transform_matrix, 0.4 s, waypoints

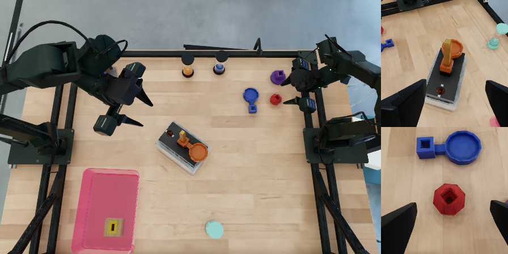R 182 -342 58, -1 59 -81, 100 1 -1, 67. L 15 113 300, -27 -66 -70, -93 37 0, 55. Camera -226 -8 932, 31 0 -95, 0 -100 -1
right matrix: -0.007 1.000 -0.014 0.182 0.806 0.013 0.592 -0.342 0.592 -0.007 -0.806 0.058; gripper: 0.067
left matrix: -0.262 -0.927 -0.268 0.015 -0.647 0.375 -0.664 0.113 0.716 0.000 -0.698 0.300; gripper: 0.055

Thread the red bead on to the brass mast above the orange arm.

right matrix: 0.005 1.000 0.017 0.177 0.789 -0.014 0.614 -0.354 0.614 0.011 -0.789 0.053
left matrix: -0.261 -0.927 -0.268 0.015 -0.645 0.375 -0.666 0.113 0.718 -0.001 -0.696 0.300
